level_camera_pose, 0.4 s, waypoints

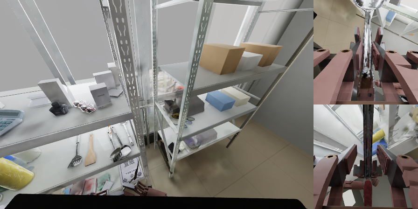R -144 612 150, -96 3 29, -13 84 -53, 37. L -161 596 123, 85 37 38, 14 -84 52, 17. Base. Camera 811, 0 61 79, 100 0 0
R464653288404503529487584447037 L460649281585537538514416552017 B500500500

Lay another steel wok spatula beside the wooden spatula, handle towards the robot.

R469646287404503529487585448038 L455642283585537538513415552000
